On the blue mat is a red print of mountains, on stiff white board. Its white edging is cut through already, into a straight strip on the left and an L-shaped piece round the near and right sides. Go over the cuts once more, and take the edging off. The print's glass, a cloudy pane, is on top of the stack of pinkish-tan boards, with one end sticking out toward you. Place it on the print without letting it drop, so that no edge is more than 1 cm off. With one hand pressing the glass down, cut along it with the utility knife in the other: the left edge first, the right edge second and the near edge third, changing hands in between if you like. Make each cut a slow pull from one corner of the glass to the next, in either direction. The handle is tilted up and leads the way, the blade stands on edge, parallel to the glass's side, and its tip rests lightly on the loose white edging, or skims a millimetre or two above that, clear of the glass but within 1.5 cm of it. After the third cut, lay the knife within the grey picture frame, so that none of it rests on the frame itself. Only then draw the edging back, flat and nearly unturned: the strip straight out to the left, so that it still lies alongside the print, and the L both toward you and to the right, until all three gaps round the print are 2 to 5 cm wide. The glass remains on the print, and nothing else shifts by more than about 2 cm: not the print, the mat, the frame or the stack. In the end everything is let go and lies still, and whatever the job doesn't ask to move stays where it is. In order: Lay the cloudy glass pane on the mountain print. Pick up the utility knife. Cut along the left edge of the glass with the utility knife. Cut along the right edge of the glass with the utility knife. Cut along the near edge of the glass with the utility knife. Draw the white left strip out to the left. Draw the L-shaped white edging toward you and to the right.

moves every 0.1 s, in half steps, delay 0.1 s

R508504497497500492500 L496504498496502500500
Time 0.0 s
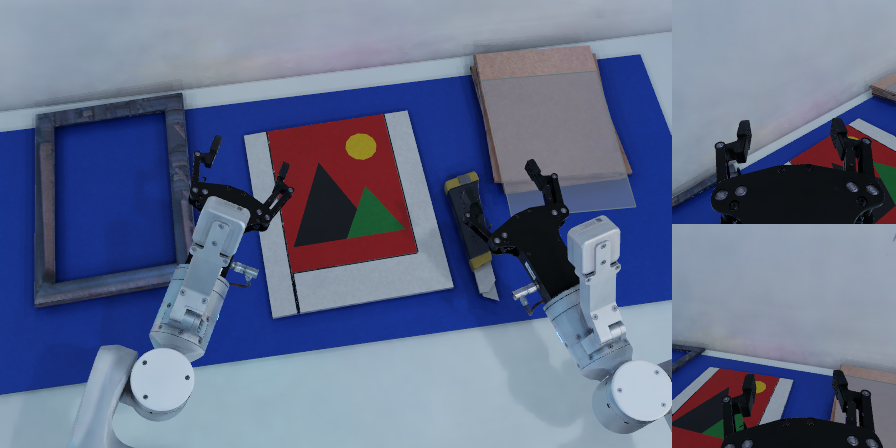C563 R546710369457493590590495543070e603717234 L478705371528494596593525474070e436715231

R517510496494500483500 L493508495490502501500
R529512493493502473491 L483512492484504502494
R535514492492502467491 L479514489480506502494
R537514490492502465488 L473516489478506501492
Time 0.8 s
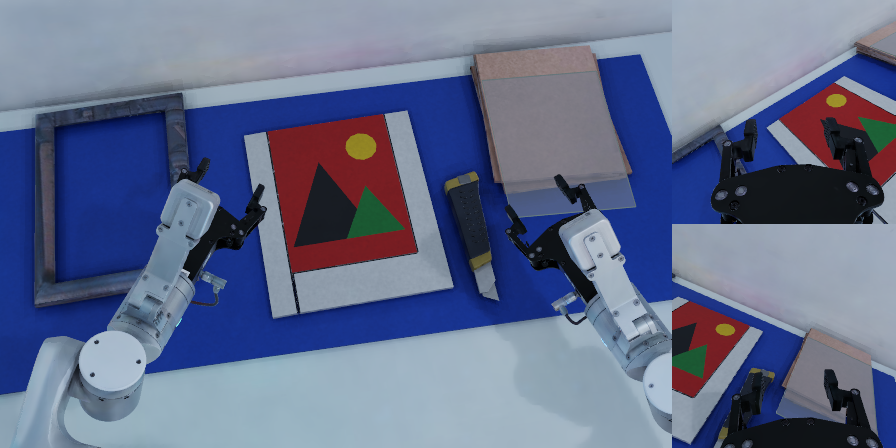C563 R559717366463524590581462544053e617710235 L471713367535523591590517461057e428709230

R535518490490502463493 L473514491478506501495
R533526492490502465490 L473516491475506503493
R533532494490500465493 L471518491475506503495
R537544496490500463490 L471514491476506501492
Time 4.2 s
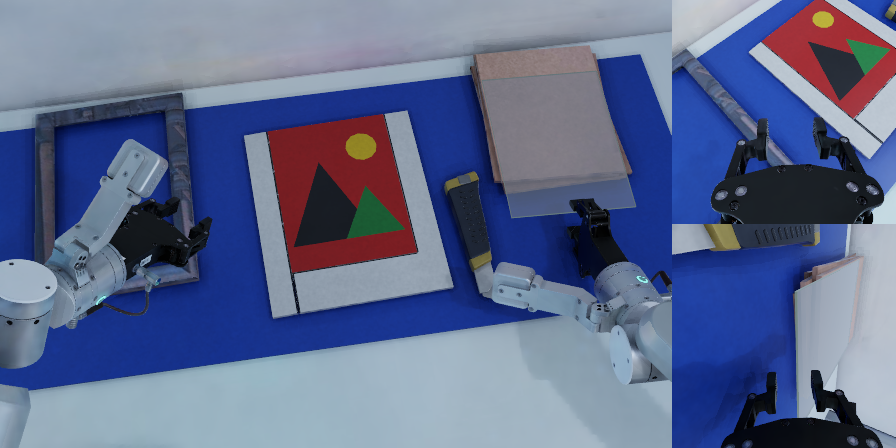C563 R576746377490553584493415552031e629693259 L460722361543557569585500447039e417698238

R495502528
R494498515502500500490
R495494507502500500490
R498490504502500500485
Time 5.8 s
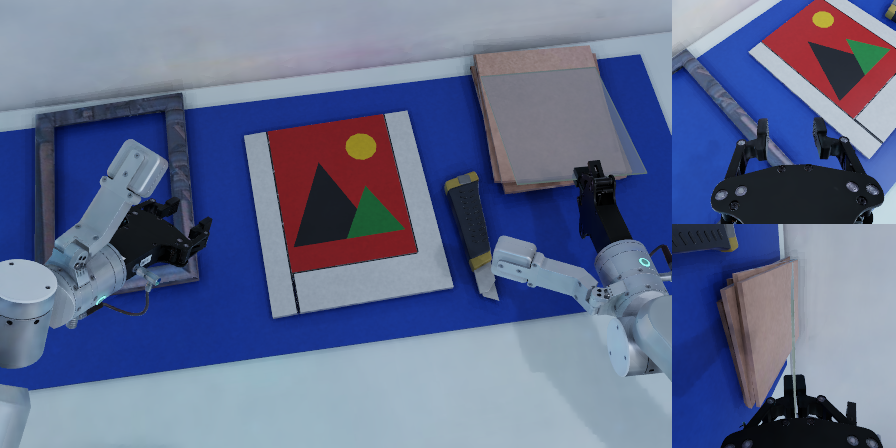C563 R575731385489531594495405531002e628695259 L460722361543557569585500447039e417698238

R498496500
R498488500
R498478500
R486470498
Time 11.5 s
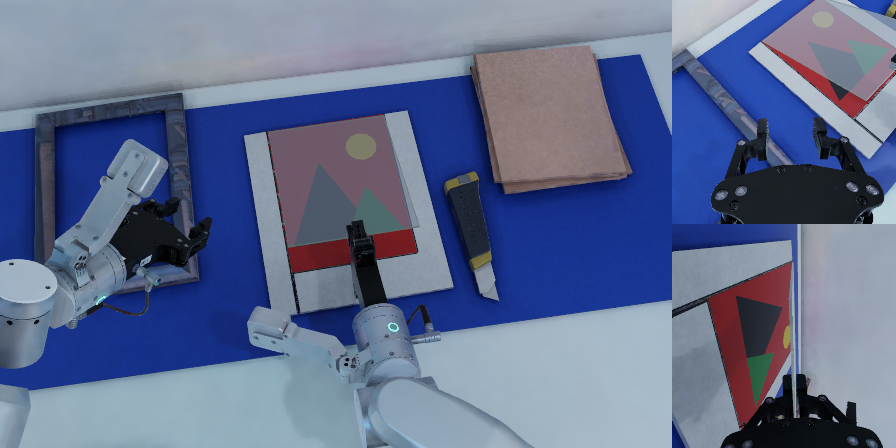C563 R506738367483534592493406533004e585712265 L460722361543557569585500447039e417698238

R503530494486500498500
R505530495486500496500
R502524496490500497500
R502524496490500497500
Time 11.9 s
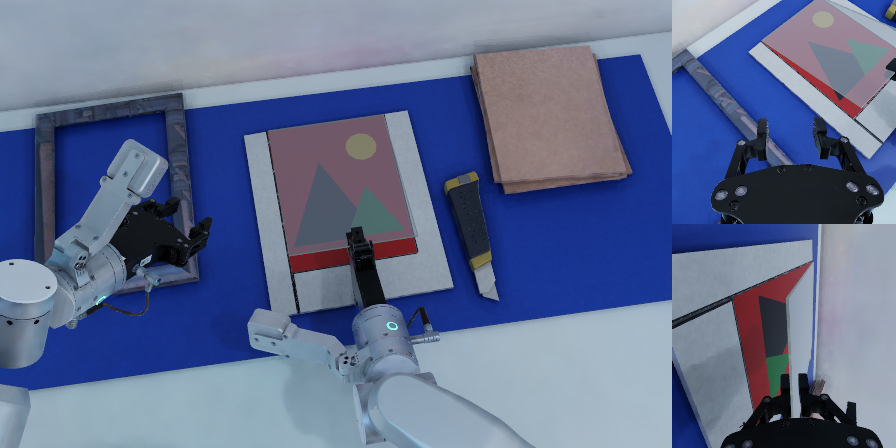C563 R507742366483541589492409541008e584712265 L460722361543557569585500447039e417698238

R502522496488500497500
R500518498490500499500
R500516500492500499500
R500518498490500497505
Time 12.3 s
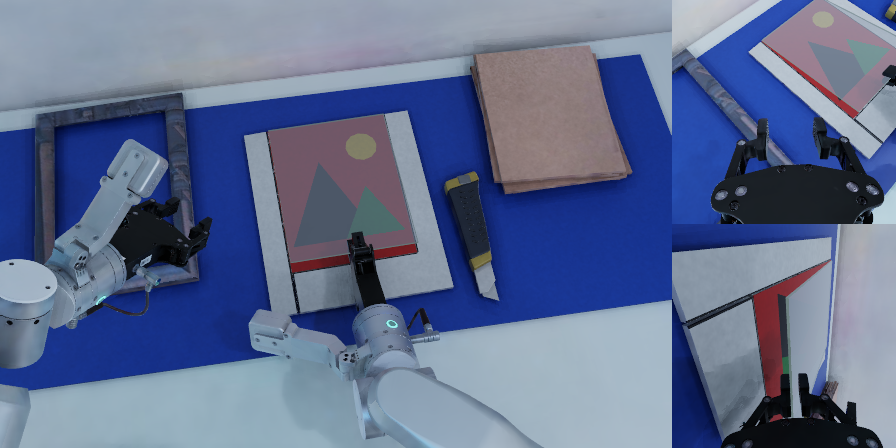C563 R507747365484548586491412547008e584711266 L460722361543557569585500447039e417698238

R500516498490500497505
R501510494
R503508490
R504506486
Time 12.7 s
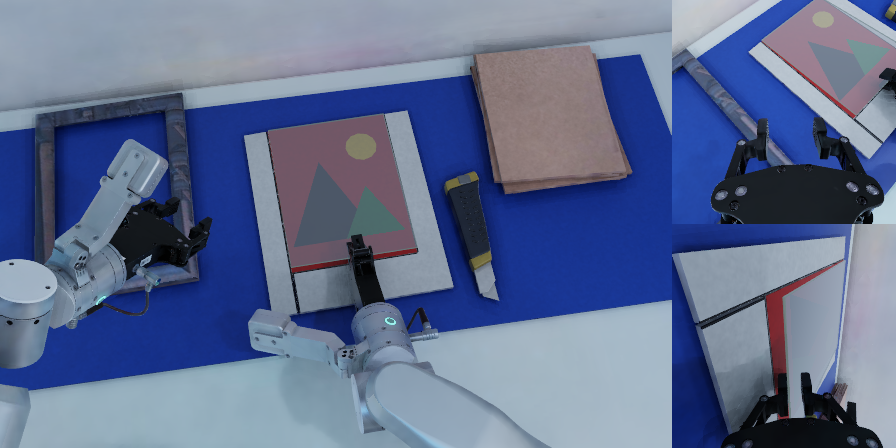C563 R507748364484551584490414550012e584711267 L460722361543557569585500447039e417698238

R506506483
R507496477
R508490469
R508482467e516508482
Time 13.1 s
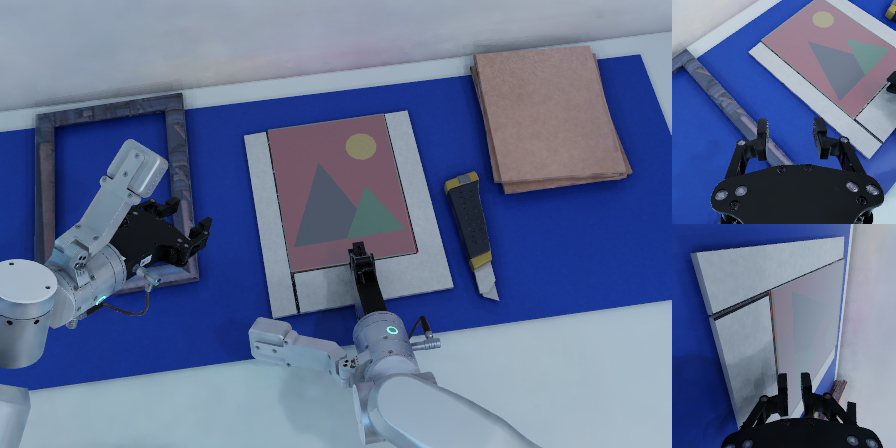C563 R508746360484551585491414550012e586712265 L460722361543557569585500447039e417698238

R508480467e514508480
R505492478
R505502493
R504508498
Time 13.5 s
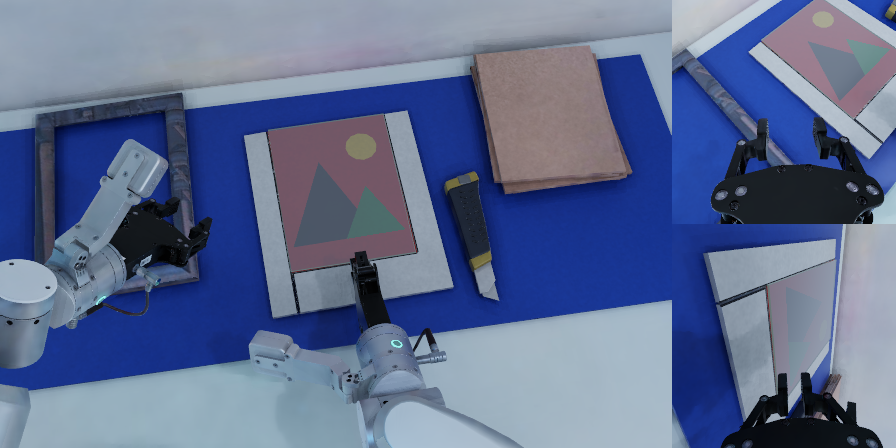C563 R508742356484551584490414550012e588712264 L460722361543557569585500447039e417698238

R504508498
R504508498
R504508498
R504506498
R502506498
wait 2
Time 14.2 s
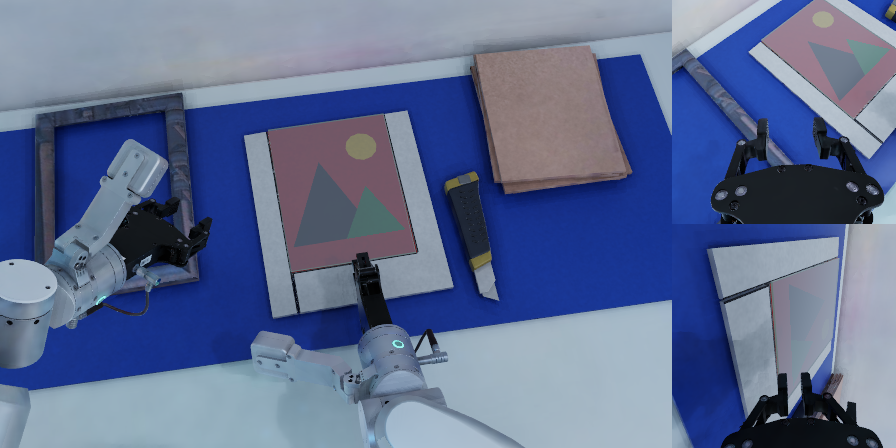C563 R509743356484552584490414551012e588712263 L460722361543557569585500447039e417698238

hold
hold
R508496503497506512500
R516494504495512524500
R527490507494520536507
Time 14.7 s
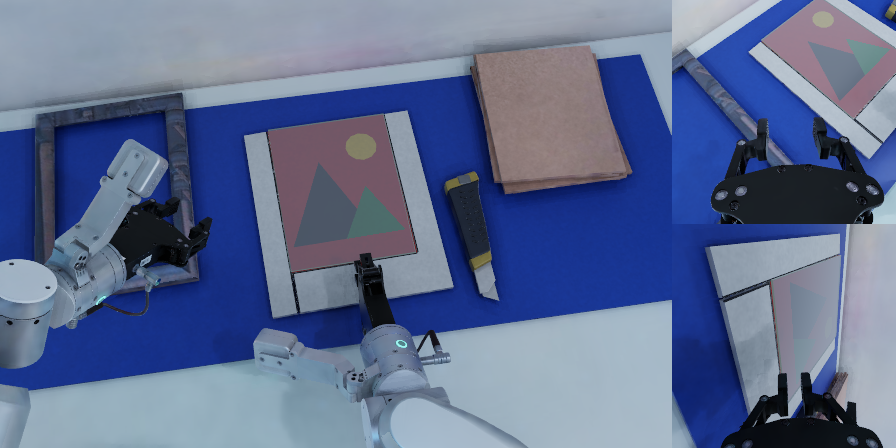C563 R511743357484552584499415552012e588714260 L460722361543557569585500447039e417698238

R529492507491524541507
R535492508491526545509
R537490508490528547506e470522432
R539492509490528547508e467518436
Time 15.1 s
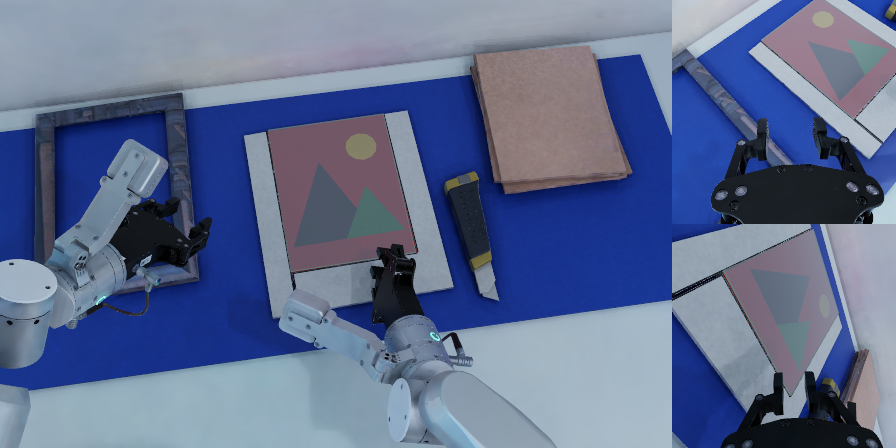C563 R516741358482552584529421555021e585717252 L460722361543557569585500447039e417698238

R537492508490528549505
R539490511490530547508
R539490511490530547505
R539490511492528549508e479502469
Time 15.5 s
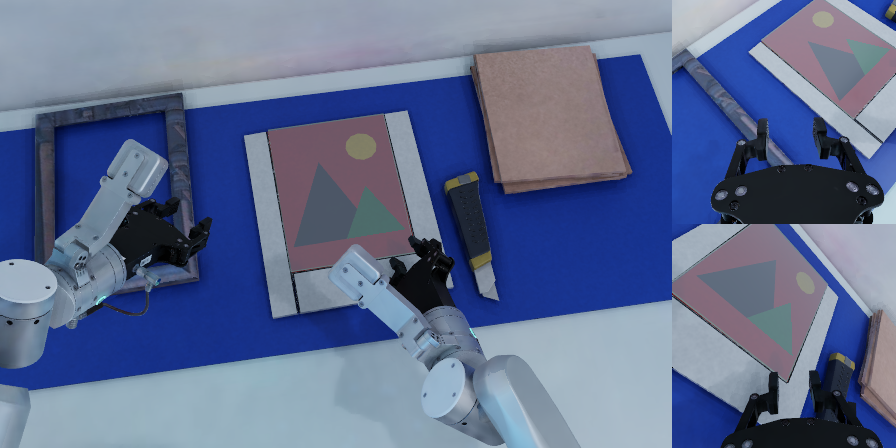C563 R523740360482552584563441550029e578720241 L460722361543557569585500447039e417698238

R543490511492528547505e486502478
R551490514491530543508
R551492514487530543506
R558498517483530540514e479498506
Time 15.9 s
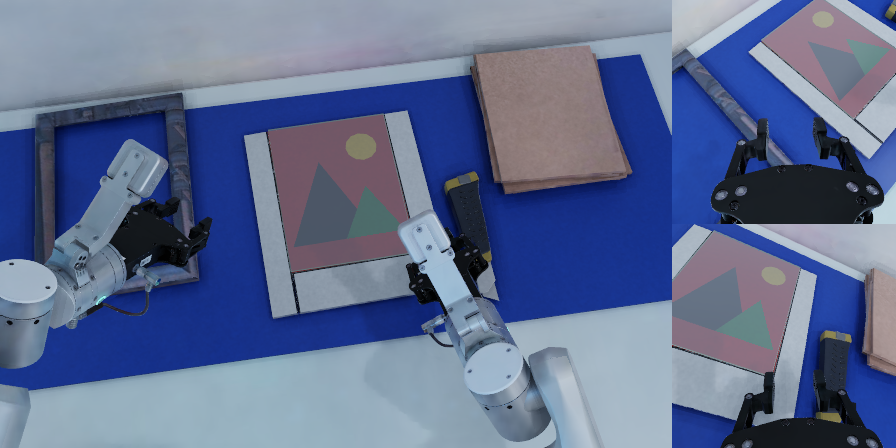C563 R531738363481551584587470538037e573720236 L460722361543557569585500447039e417698238

R566502520480532536512e490498519
R566500522483526526513
R556498521485522522507
R531498512491512511500
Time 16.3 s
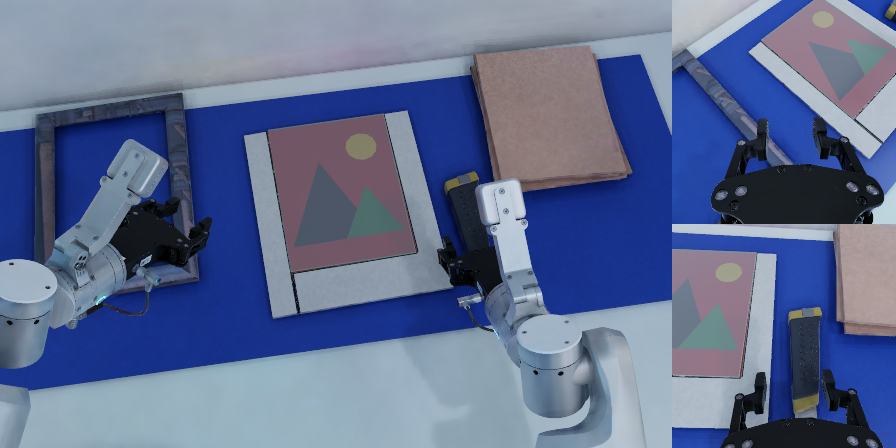C563 R545740366485560579598498521054e570719238 L460722361543557569585500447039e417698238

R509494507e507500511
R498496504e511502505
hold
hold
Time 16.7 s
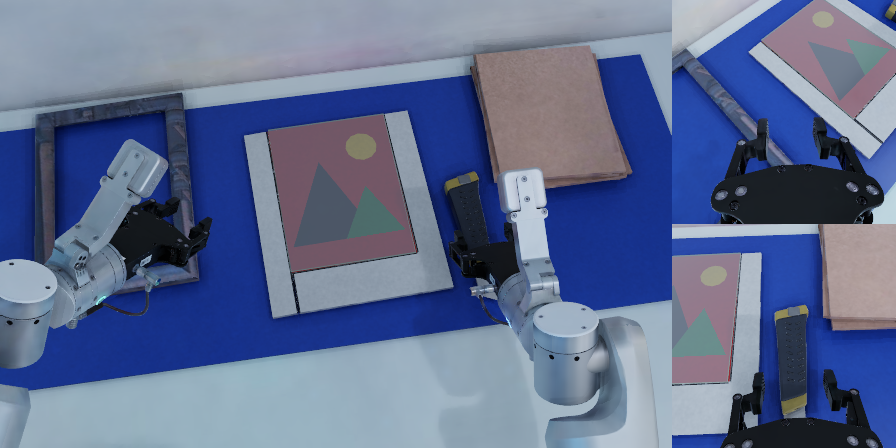C563 R546740366485561578598499519054e569719240 L460722361543557569585500447039e417698238

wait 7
R499514506496502500500
R498528514490502499500
R495536522486502498500e509494541
R495536528486502498500e515492548
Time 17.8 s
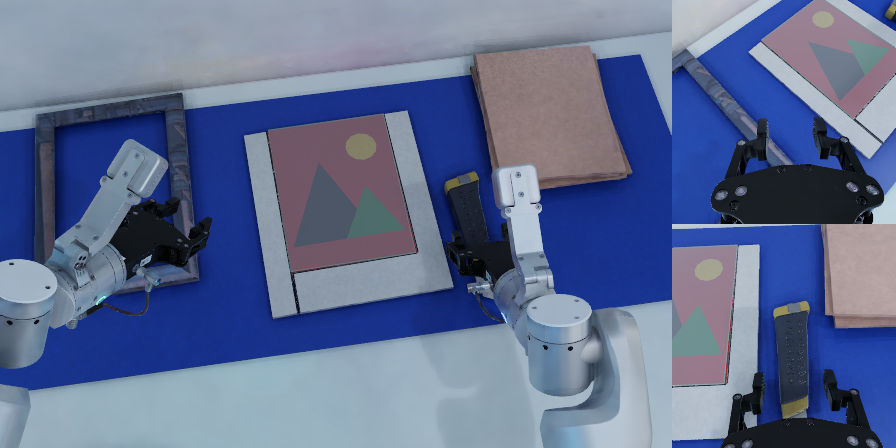C563 R545744369486565575598501518054e569718244 L460722361543557569585500447039e417698238

R498532530492502497500
R497528528496500498500
R496520520
R498514516e524496521
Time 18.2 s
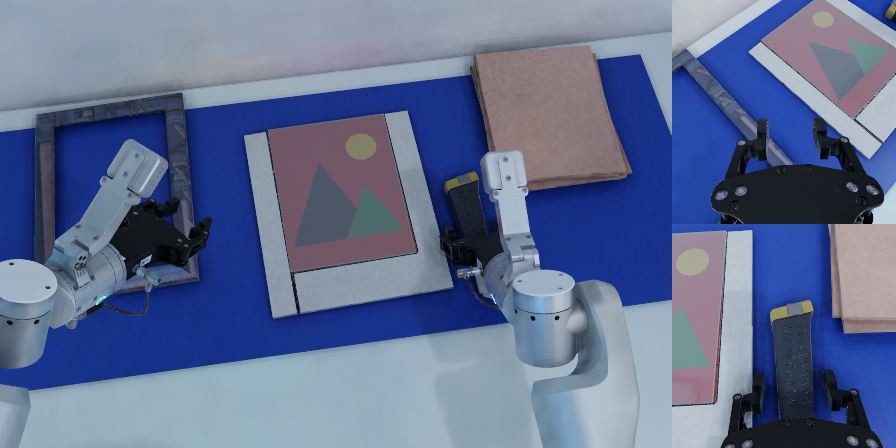C563 R544750373488568572598499518054e570717250 L460722361543557569585500447039e417698238

R499506510500500502460e524498515
R505502505500500498460
R498498502500500500460
R498500500500500500466
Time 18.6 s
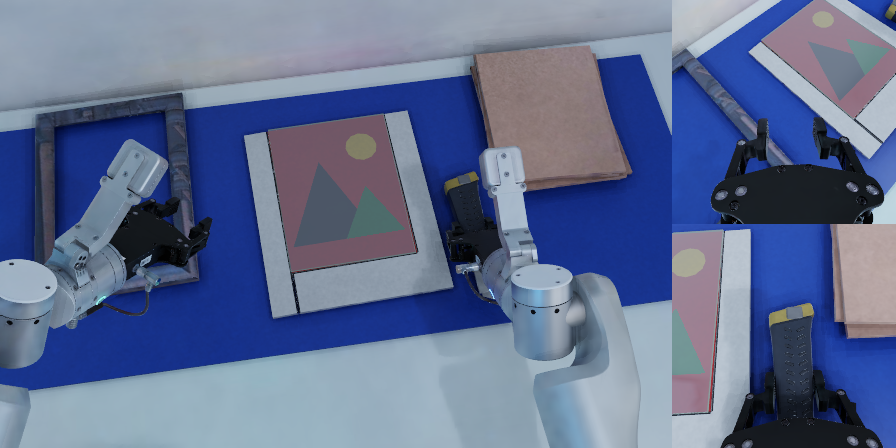C563 R544751375487569572598500518034e573717253 L460722361543557569585500447039e417698238

R500500500500500500466
R500500500500500500466
R498484500 L502498496511506505500
R498468498 L505498493521512511500
R496450498504496500490 L508502483528518517500
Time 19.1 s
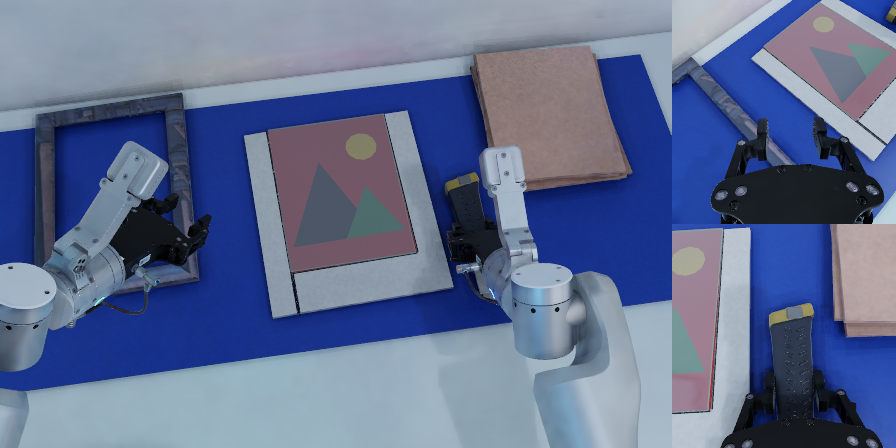C563 R545750374488569571598499518034e574717253 L460721362544554572583505445039e416697237

R492444497506492501490e537498512 L511502479536524520500
R487448492506482499490e565498514 L513502473540526523500
R487454490511472493490 L511506473537526525500
R477462487513462493490 L511502473540526523500
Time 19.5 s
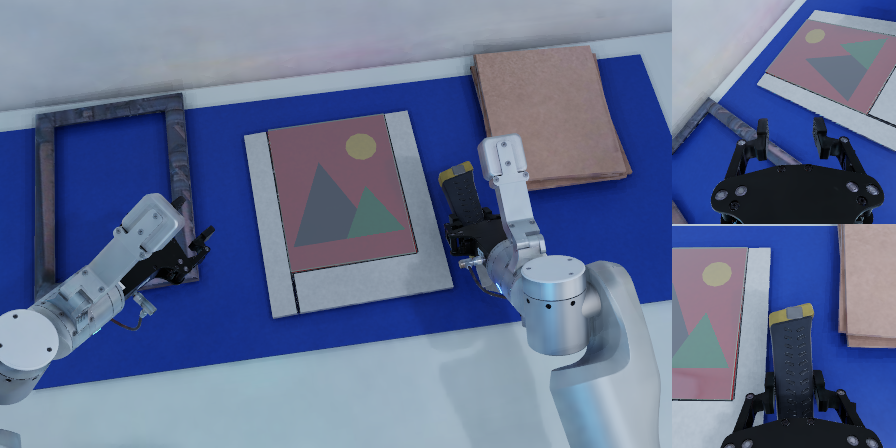C563 R542741373481567572596499527034e581716255 L462719358549541577570534437039e412696229

R472470485515454494490 L509502477540526523500
R472474485517452492490 L507506477540524523500
R472474483517452492490 L507504479540524523500
R468476482515452492490 L507504477540526523500
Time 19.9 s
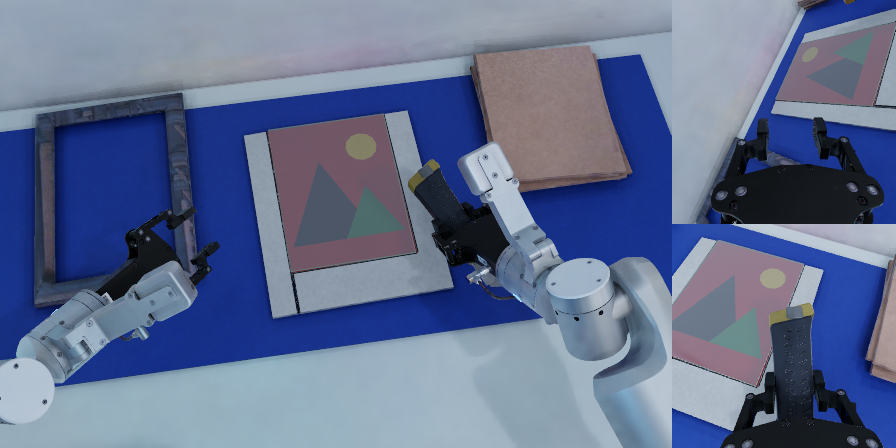C563 R535735369460561568583492556034e599712258 L464718354558525577550563441039e410694224

R470476484515452492490 L507502479540526523500
R472476485515452494490 L507502479540524523500
R474478485515452494490 L508500481540524523500
R474478485515452492490 L510496481542526523500
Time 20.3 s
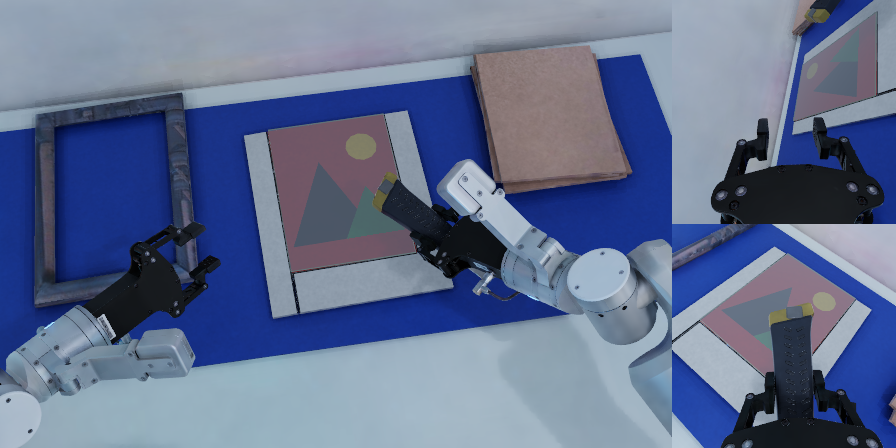C563 R527731365440557556558482580034e612705263 L466717349569514571527586457039e411694224

R472478485515452492490 L508494483542526521500
R471476487517452494490 L508494485542524521500
R471476487517452494490 L506492487542524521500
R471476487515452494490 L515492490540524521500
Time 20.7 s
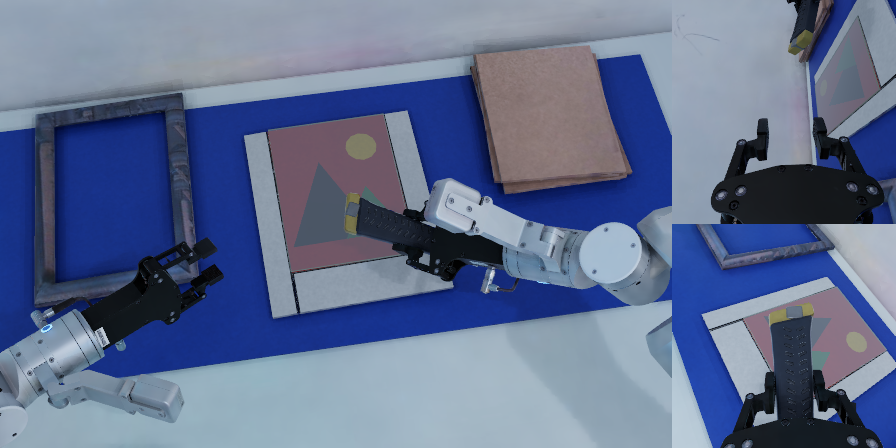C563 R520727360425554538525471592034e616697271 L469717345580507559504598482039e413697228

R469476486515452494490 L523494495540522519500
R469476488515454494490 L538496500540524517500e507494545
R467476486515456494490 L547500508536524518500e500482554
R473478491513464495490 L555508509534522520500
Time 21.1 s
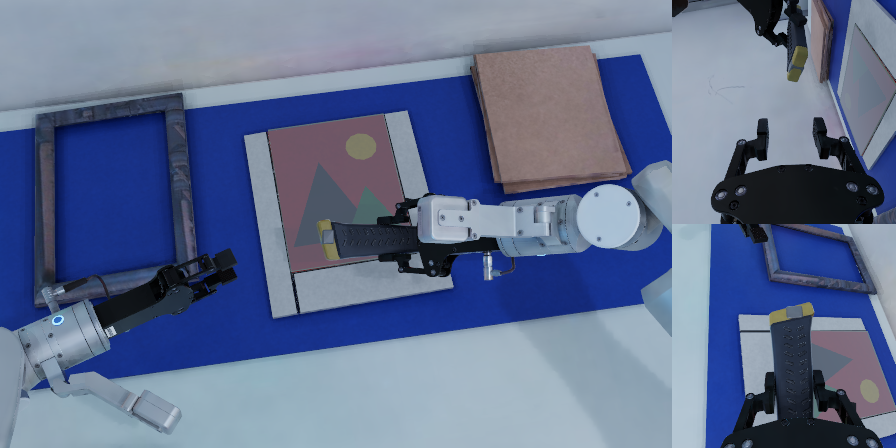C563 R514723356418555516492461592034e613691279 L474717343589504546489599512039e417699235

R477480493508470497490 L559506511534520518500
R484488496506480499490 L553508508529518513500
R490490501504490500490 L543504509523516511500
R496496500e503484508 L524504505511508507500e503488525
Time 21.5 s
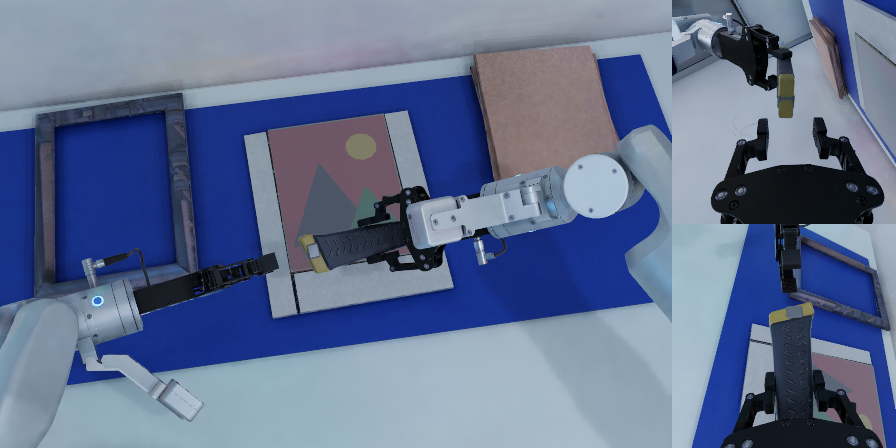C563 R511720354417556504474457586034e609688285 L484718345594507535480591536039e418697244

Re505486507 L510498503e497490510
hold
hold
hold
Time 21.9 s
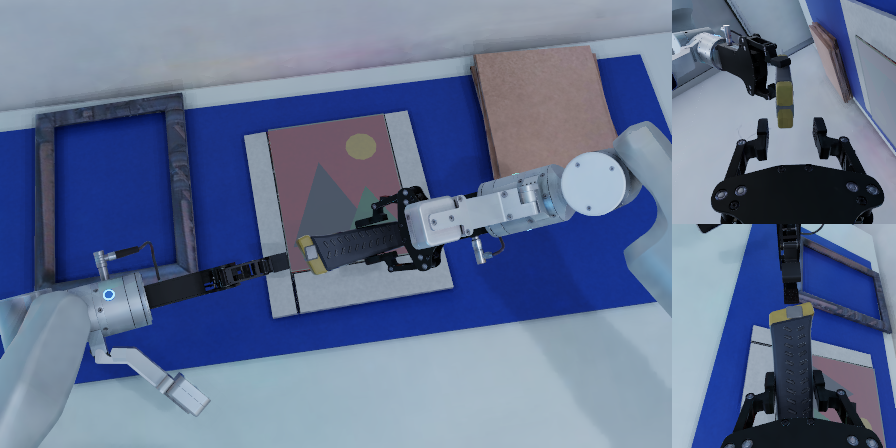C563 R510720354417556503473457586034e609686286 L486718345594508533479590539039e419696246

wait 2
L514500504
L526500505
L539498509502502498500
L545498509
L541500511
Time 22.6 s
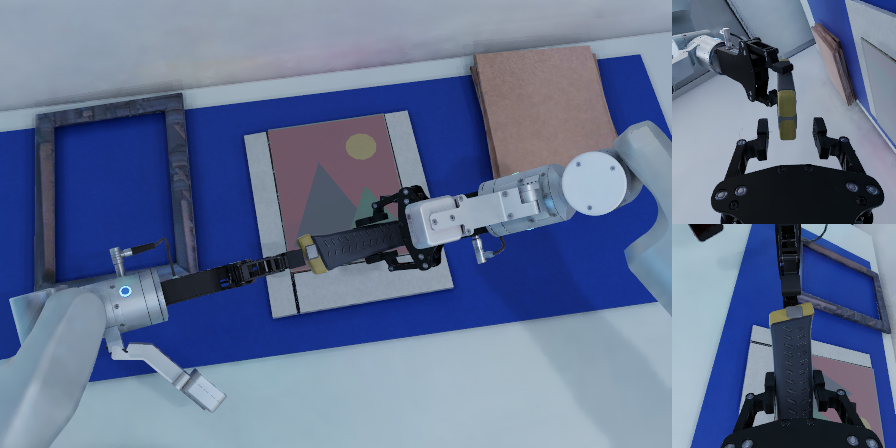C563 R510720354417556503473457586034e610686286 L492718347594507533479589540039e421697248

Re507488505 L537500510
Re507486505 L529498509
L523500507
L512502503500500500461
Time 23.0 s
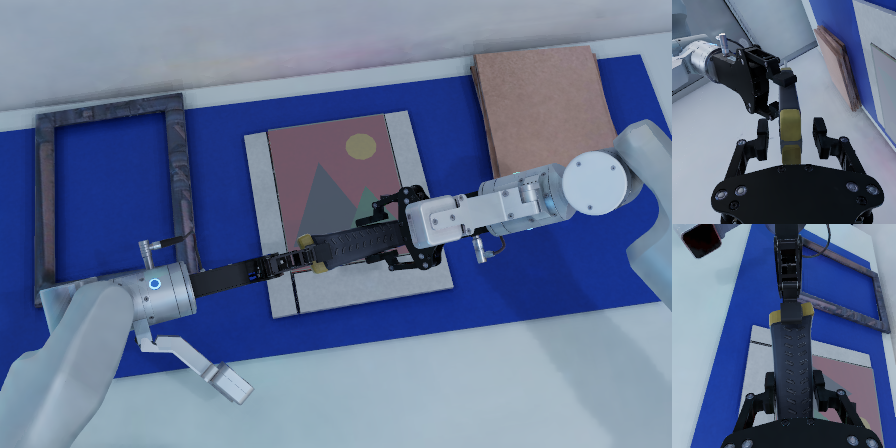C563 R510720354418556503473456586034e610685286 L499719349594507532479589540039e424699250

L506502501500500500461
L500500500500500500473
L500500502500500500482
L500500502500500500482
